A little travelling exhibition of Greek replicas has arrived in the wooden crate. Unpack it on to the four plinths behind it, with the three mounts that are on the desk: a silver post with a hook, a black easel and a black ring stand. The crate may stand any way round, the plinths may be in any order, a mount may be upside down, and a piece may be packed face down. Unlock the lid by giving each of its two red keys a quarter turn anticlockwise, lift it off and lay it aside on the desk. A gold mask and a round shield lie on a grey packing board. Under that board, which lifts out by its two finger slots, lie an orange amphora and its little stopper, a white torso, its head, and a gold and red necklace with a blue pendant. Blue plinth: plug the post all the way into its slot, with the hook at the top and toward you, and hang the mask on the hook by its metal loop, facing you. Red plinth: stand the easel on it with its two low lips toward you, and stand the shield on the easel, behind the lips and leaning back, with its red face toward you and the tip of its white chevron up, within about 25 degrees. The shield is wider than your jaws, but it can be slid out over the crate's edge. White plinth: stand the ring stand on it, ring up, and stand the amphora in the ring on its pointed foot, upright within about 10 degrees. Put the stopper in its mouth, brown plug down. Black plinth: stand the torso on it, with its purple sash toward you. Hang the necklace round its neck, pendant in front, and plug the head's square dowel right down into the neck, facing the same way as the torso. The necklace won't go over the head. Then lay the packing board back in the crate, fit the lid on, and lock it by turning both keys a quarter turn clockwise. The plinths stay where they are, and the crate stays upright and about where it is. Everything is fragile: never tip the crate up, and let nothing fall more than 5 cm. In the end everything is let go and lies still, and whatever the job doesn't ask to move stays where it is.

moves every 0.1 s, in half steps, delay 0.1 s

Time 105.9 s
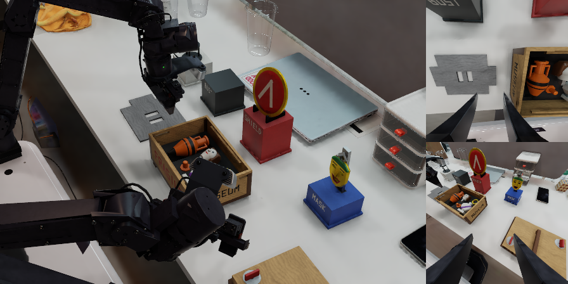C541 R505672406545553572585500447067 L476695508506600504547501412047

L530476433494498508506
L536480428494498506507
L543484425492500504500
L542502430493500503500
L536518435491500503500
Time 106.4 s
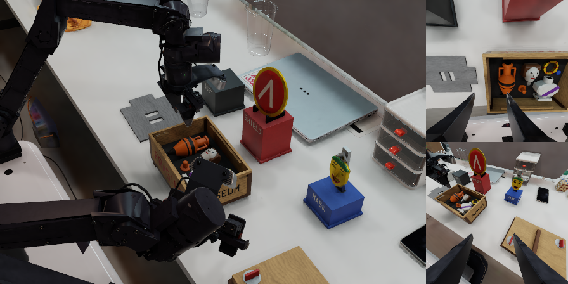C541 R505672406545553572585500447067 L487693493503600503546501411056

L514528457492500504500
L495532475494500506500
L493516486493500503500
L501500488
L503492488
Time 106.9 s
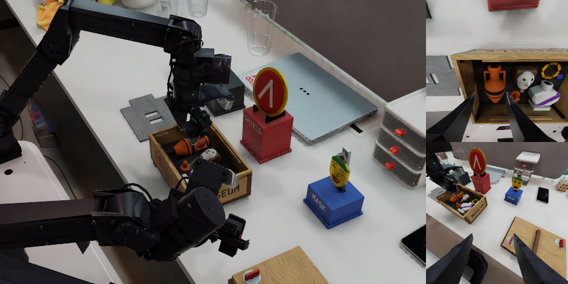C541 R505672406545553572585500447067 L488700489499600501546502411056

L501492488
L502492487
L501492488
L501492491
L500494493
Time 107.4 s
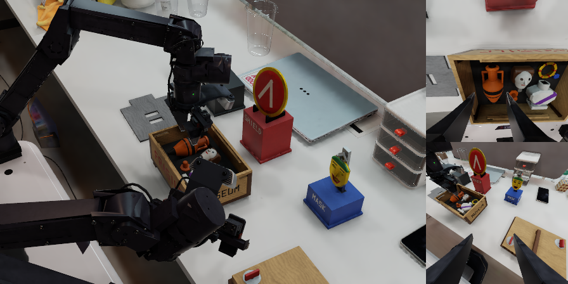C541 R505672406545553572585500447067 L488700488499600499546500411056

L499496494
hold
hold
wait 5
L503520499
L507538497501498498500
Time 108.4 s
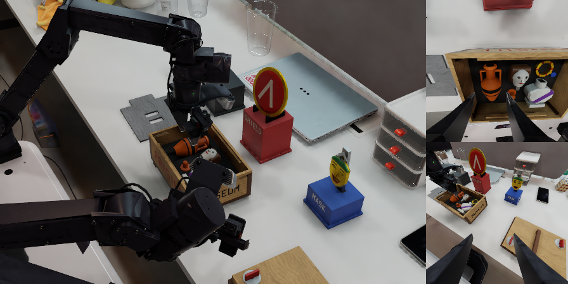C541 R505672406545553572585500447067 L488700487499600499546500411056

L509544497
L508540498
L504532501
L502526501502500501500
L503514502
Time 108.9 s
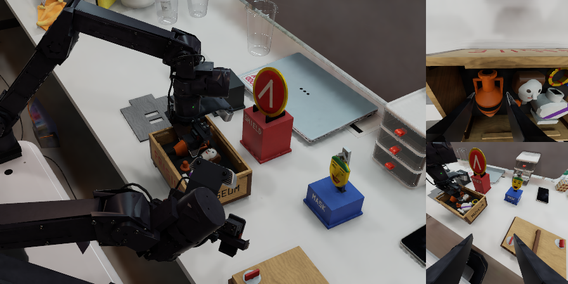C541 R505672406545553572585500447067 L488708487499600499547499412056

L502510504
L502508504
L502508504
L502508504
L502508504502500501493
L501506503502500501493
L501504503
hold
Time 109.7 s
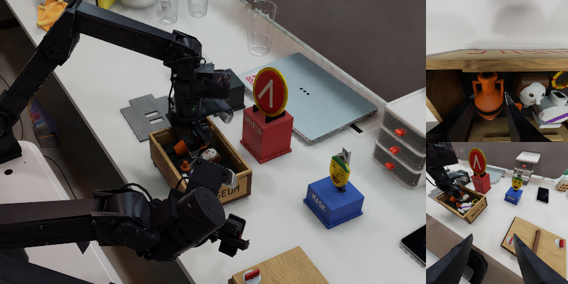C541 R505672406545553572585500447067 L488709487499600499547500412050

hold
hold
L503502499501500498460
L503502499501500498460
L501502498498500499460
L501502498498500499460
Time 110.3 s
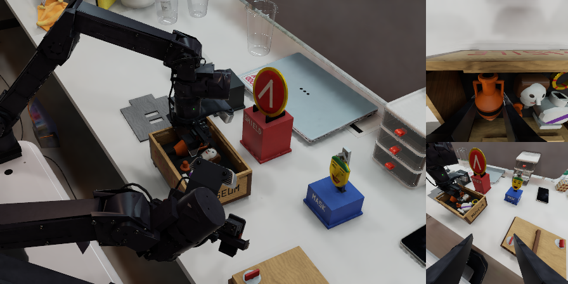C541 R505672406545553572585500447067 L488709487499600500547501412043

L501502498498500499460
L497486498499500502490
L491470499499500504490
L488454499
L484444499
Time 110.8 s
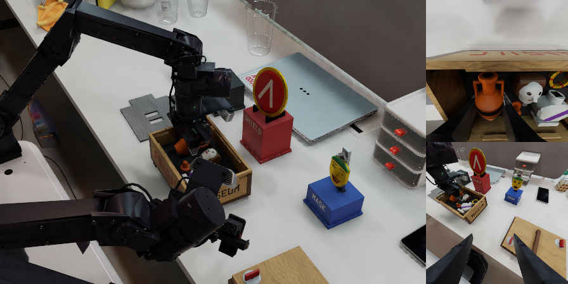C541 R505672406545553572585500447068 L488706487498600500547501412043

L491438499499500502490
L499432497498500499490
L497452498
L489482498
L487494498
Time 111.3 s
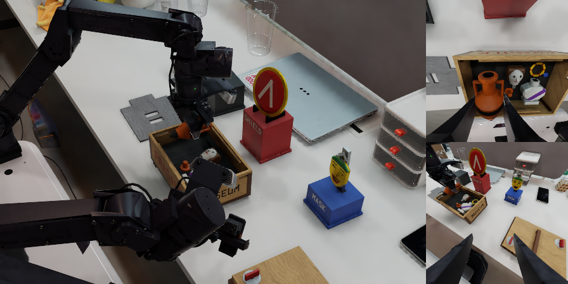C541 R505672406545553572585500447068 L489696487500600500547500412043

L491492499
L492490497
L492490497
L494494498
L496496499
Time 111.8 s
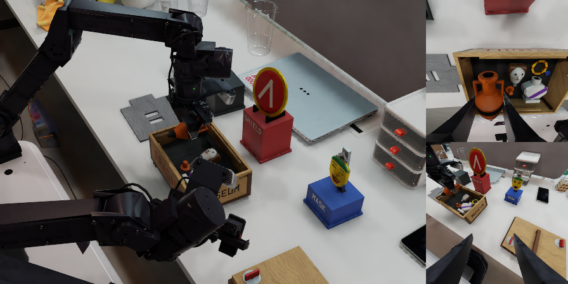C541 R505672406545553572585500447068 L488696487499600500547500412043

L498496499
L498496499
hold
hold
hold
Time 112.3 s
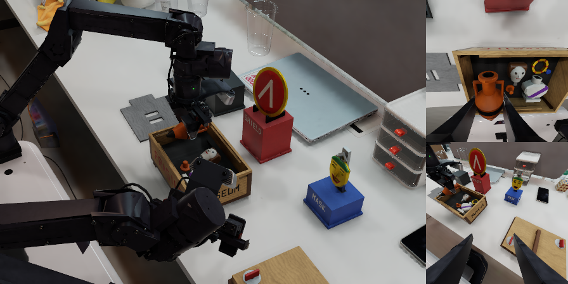C541 R505672406545553572585500447068 L488696487498600499547500412043

L511468519497500472490
L521438538495498446490
L523416570499496430490
L516418592504496428490
L507436613511496433490
L508442625514494432490
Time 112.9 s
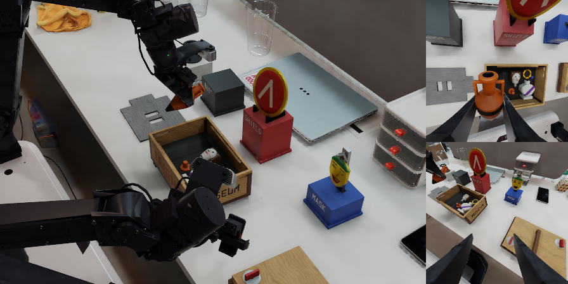C541 R505672406545553572585500447068 L486680504543590500546478414043

L509450634521494432490
L512454638526494436490
L513462636532494442490
L514466634535494444490
L512472626536494450490
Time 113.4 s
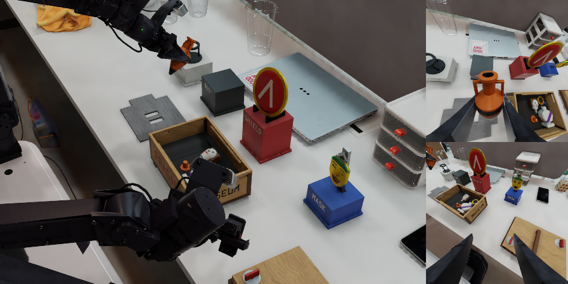C541 R505672406545553572585500447068 L484674536576562519543474414043

L514472620539492452490
L515476611539492456490
L514482605539492459490
L514484598542490463490
L512484594543488464490
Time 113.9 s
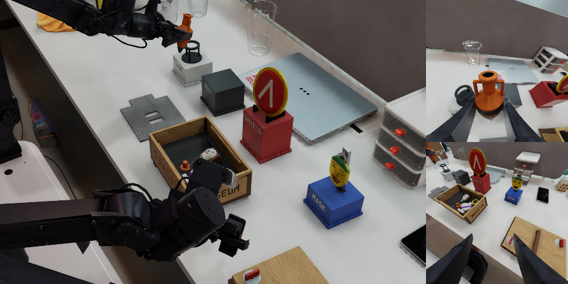C541 R505672406545553572585500447068 L485673560587533537544482412043

L512492587541488467490
L511502582540488472490
L513508564533488479490
L513506549527490484490
L507492529518494488490
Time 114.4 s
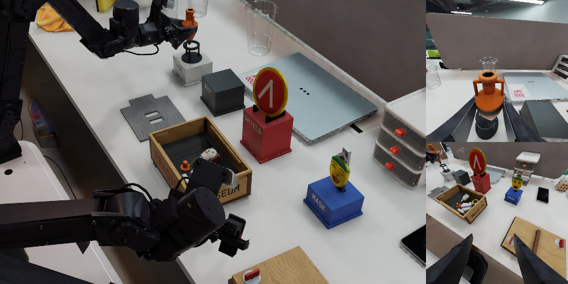C541 R505672406545553572585500447068 L489680579587507549550496413043

L501486513513496492490
L497482508509496494490
L498486506508498496490
L498490506505498496490
L499490504505498496490
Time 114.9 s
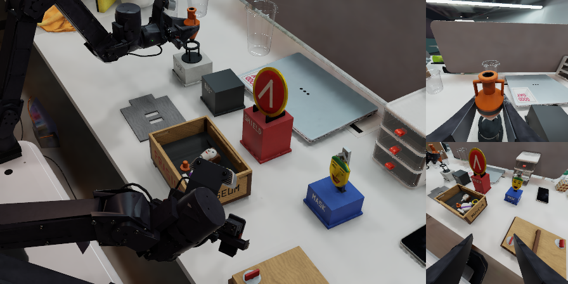C541 R505672406545553572585500447068 L489679580586504550550497414043

L499492504505498496490
L498496503
hold
hold
hold
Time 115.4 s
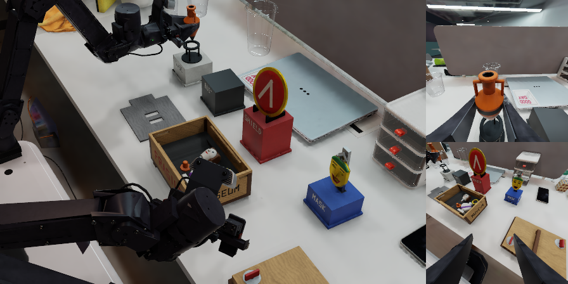C541 R505672406545553572585500447068 L489678580586501551551498414043

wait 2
L496504499503498499490
L496504499504498498490
L496504499505498496490
L498518499
L500532500
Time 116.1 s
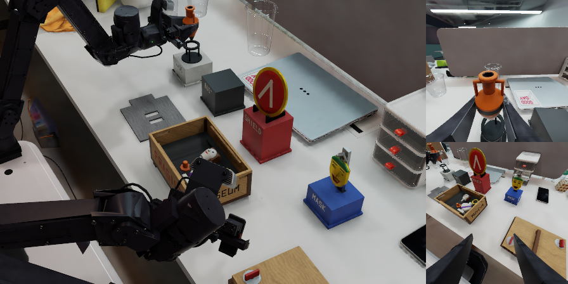C541 R505672406545553572585500447068 L488679581585498552552500415043

L501532498497500501490
L499524497
L501518498
L501520498
L501518498
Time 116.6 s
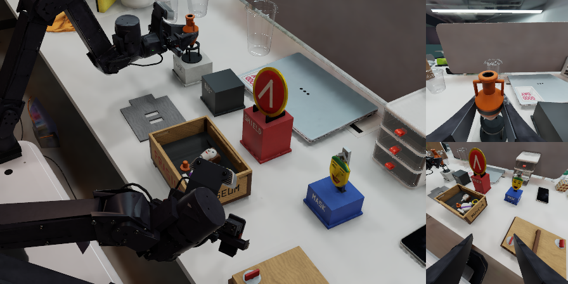C541 R505672406545553572585500447068 L488686581585499552552500415043

L499508497
L499510497
L501514498499500502490
L501518498
L501514498
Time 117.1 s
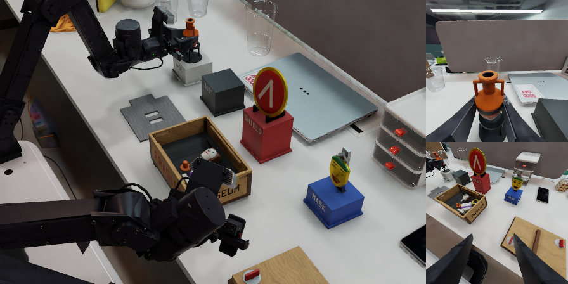C541 R505672406545553572585500447068 L488688581585499552552500415043

L500508500
hold
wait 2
L501502498497500501514
L501502498497500501514
L500502500499500502512
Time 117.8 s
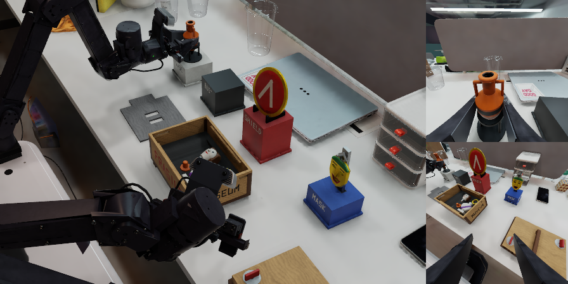C541 R505672406545553572585500447068 L488689581585499553553500415054

hold
hold
hold
hold
L479488484
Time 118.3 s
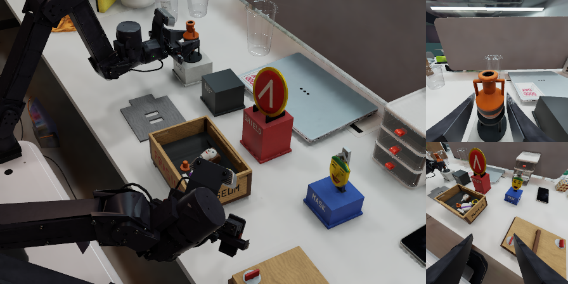C541 R505672406545553572585500447068 L488690581585500553553499415055

L461478469499504502500
L460478459501510506500
L468488457503514509500
L478504440503524521500
L483510424504532529500
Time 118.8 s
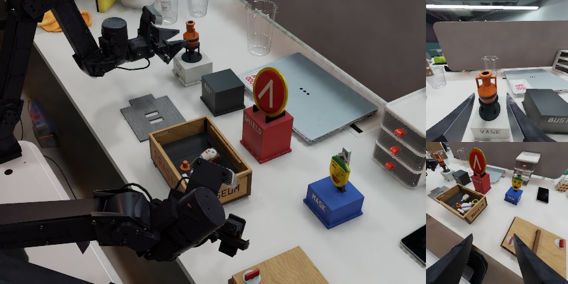C541 R505672406545553572585500447068 L480685571589505545545503411055

L483506395510544536500
L482504372512552539500
L487508361514558540492
L490516364514558540492
L492528367513556542490
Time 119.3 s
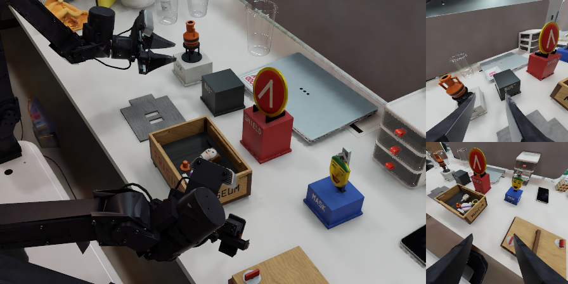C541 R505672406545553572585500447068 L477683543596527510505520402048

L496528370514556540494
L501530369514558540492
L502532367516560542494
L501534369516562542491
L502538371516562542494
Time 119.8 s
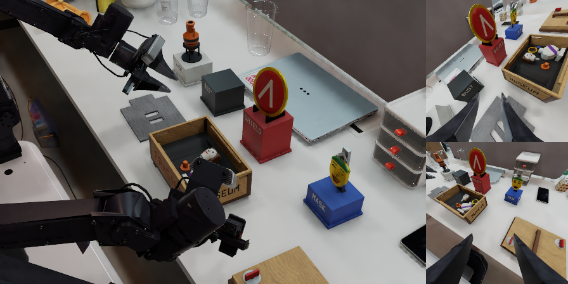C541 R505672406545553572585500447068 L479686512579555474454526415035

L502544379516562544494
L502542386516562544500
L502538396516560544500
L501536402514560543500
L502530417513554538500
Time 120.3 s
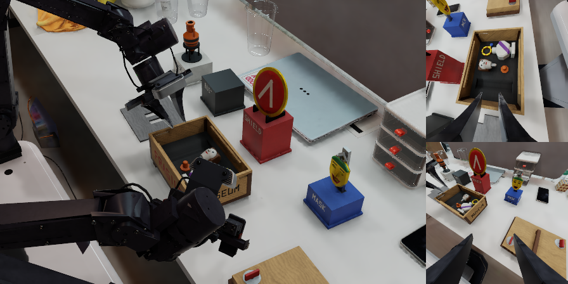C541 R505672406545553572585500447068 L483693485538580453413513452030

L505524431514548533500
L506516451509536526500
L506514463507528519500
L498510482502516511500
L492508494500506507500
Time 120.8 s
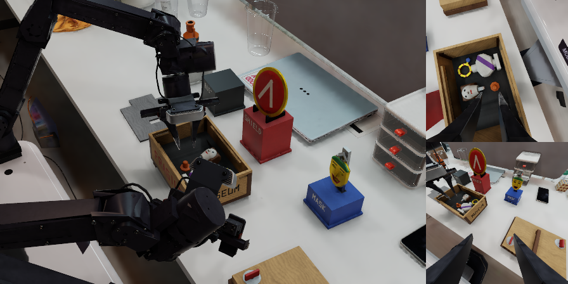C541 R505672406545553572585500447068 L487696474512587453402502478030

L491504499498502506500
L493504500
L493504500
L491506499
L495504497
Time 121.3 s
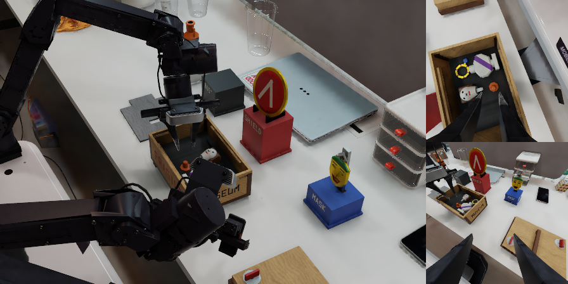C541 R505672406545553572585500447068 L486696474511587453402501479030

L497502498
hold
hold
hold
hold
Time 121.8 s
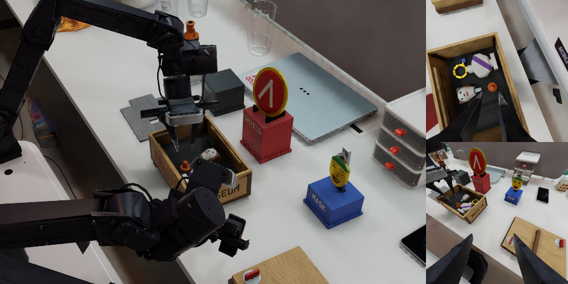C541 R505672406545553572585500447068 L486696474510587452402500479030

L503516499
L506532499501498498500
L506538492
L506532487
L504524486
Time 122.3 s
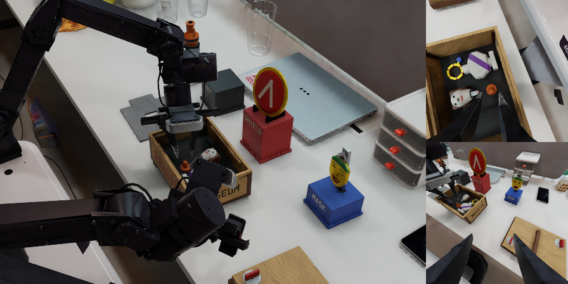C541 R505672406545553572585500447068 L486702472510587452402500479030

L504520491502500501500
L502512497502498501494
L503506499502498501494
hold
hold
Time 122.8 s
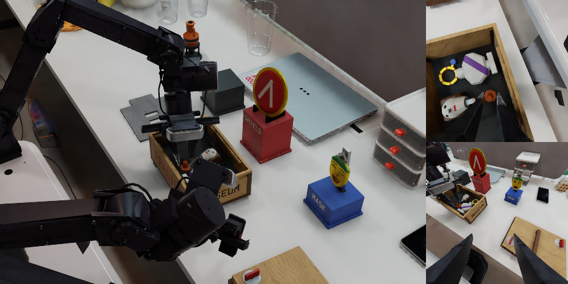C541 R505672406545553572585500447068 L486705471509587451402499479024

hold
hold
L502500501501500498493
L502500504501500498493
hold
hold
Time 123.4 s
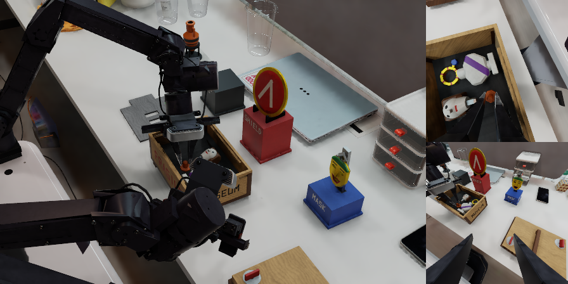C541 R505672406545553572585500447068 L486705471510587452402499479018

hold
hold
L500500500500500500483
L500500500500500500483
L500500500500500500492
L500500500500500500492
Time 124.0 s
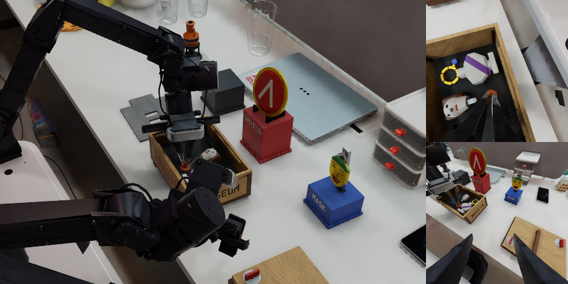C541 R505672406545553572585500447068 L486705471510587452402499479009

L500500500500500500492
L496488499
L491476499501500503492
L496460499
L499450497500500500492
L498466499
L497484498
L497494498
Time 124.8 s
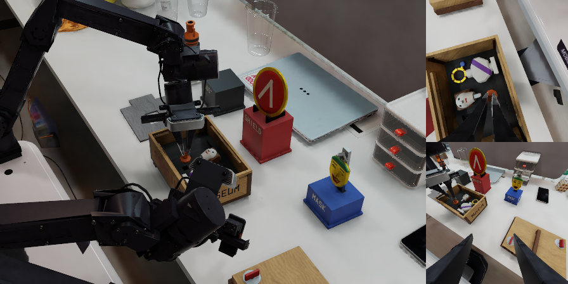C541 R505672406545553572585500447068 L486698471510587452402500479009

L498496499
L498496499
L499496497
L499496497
L500496500
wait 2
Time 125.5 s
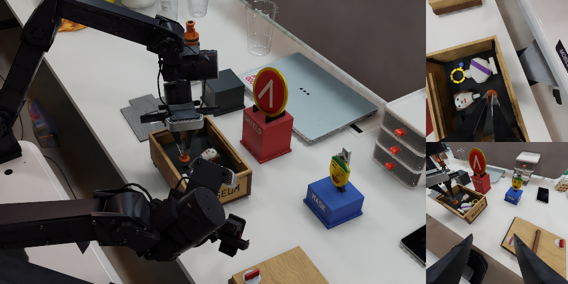C541 R505672406545553572585500447068 L486698471510587452402499479009

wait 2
L496468528499480502492
L488438557497462501492
L487420588498452499492
L487424602498450499492
L488438612497450501492
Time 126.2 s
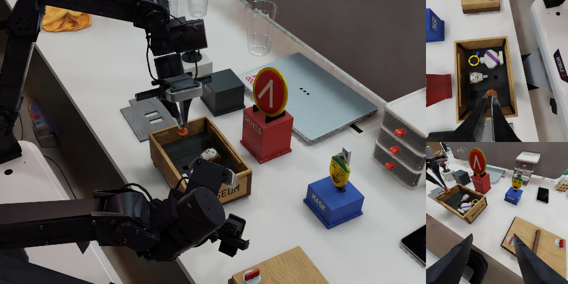C541 R505672406545553572585500447068 L485683486524586456411501454009

L492442617497452498492
L496452622495454497492
L497456623496454495492
L499464624494454494492
L501466625494456494492
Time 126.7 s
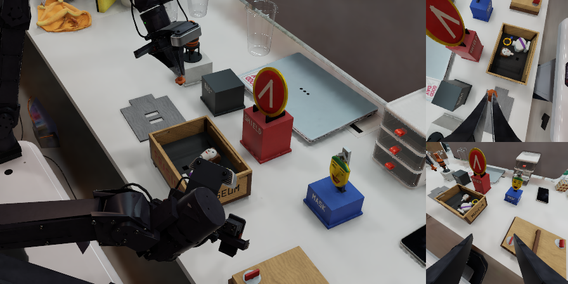C541 R505672406545553572585500447068 L483671517543585469437503422009

L504472628493456493492
L504482630493456493492
L508492633493456493492
L513492636492454490492
L516496635493454488492
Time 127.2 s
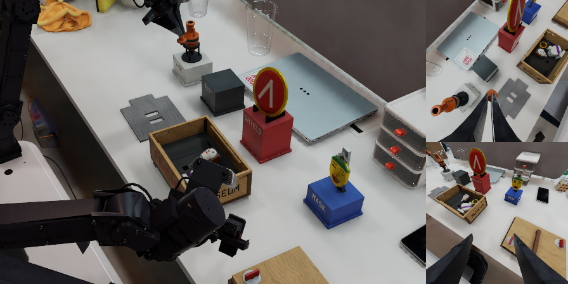C541 R505672406545553572585500447068 L484665550557581485471503404009

L517500634494454487492
L517506615496458488492
L517510600496462488492
L514512577497470491492
L512512561497476493492
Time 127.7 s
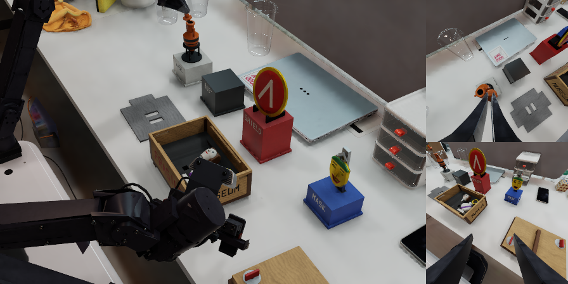C541 R505672406545553572585500447068 L486666575565576502503500400009

L510508536499486497492
L508506517501494498492
L504504508
L506504506
L506504506
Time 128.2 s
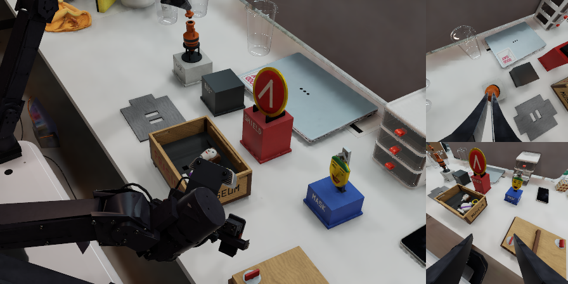C541 R505672406545553572585500447068 L486667579566575506509499400009

L506504506
L504504505
L502502504
hold
hold
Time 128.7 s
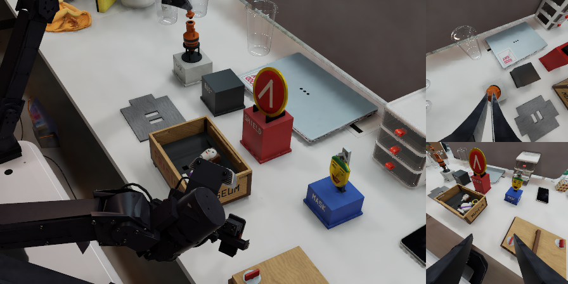C541 R505672406545553572585500447068 L487667580566575506510500400009

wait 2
L500504500497502501492
L500506500495504504492
L501508498493504503492
L501508498494504501492
L499510497
L499514494
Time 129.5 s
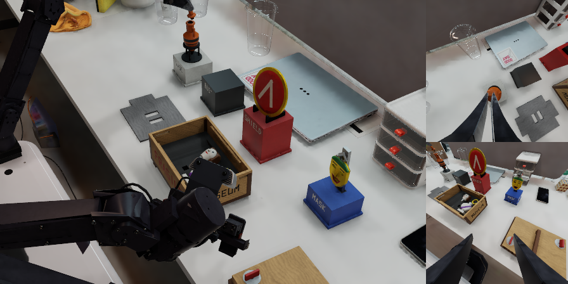C541 R505672406545553572585500447068 L488669581565576504509498400009

L499514494
L497510493
L496516492
L494518494497502505492
L493518493496500507492
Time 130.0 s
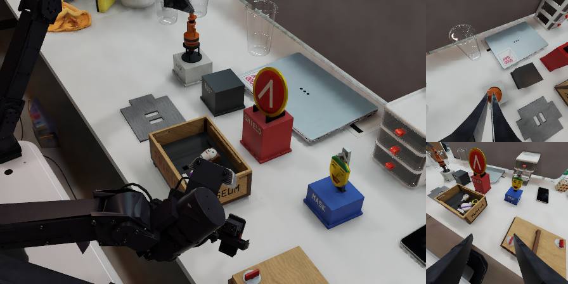C541 R505672406545553572585500447068 L488670581567574504508499400009

L493516493496500507492
L492516494496500507492
L492518494496500507492
L493516493497500505492
L493516496497500505492
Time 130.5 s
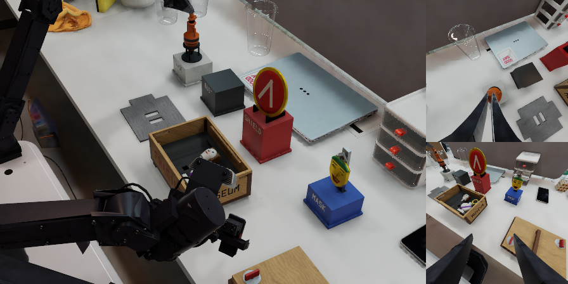C541 R505672406545553572585500447068 L488670581567575504508499400009

L493514496497500505492
L493514496497500505492
L500504500
hold
hold
